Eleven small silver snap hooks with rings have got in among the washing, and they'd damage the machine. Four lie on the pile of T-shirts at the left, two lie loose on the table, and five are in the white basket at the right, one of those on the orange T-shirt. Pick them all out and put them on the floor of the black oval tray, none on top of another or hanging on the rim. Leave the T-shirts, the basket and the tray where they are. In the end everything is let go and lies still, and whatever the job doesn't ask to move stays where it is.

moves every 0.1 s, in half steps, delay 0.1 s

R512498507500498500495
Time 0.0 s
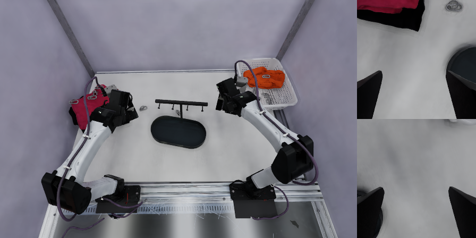C559 R557694381528573563594493467084 L430687366472572564590496544084

R525496517500498500495
R548494536502490501492
R565490556505482503495
R589488577507472504492
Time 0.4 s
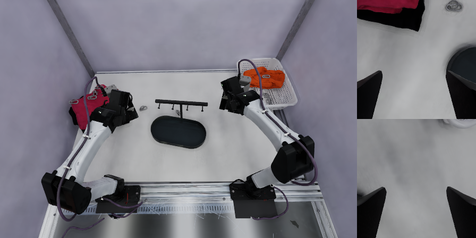C559 R565695384528574561594493466076 L430687366472572564590496544084

R605486592511464503495
R611492603513458503492
R610500607513456501495
R609510609513456501491
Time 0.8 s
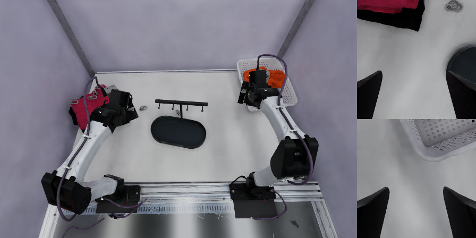C559 R587697393521575562596495473067 L430687366472572564590496544084

R607504612516460500494
R608502616520464499491
R610504615522470497495
R608520614520474497492
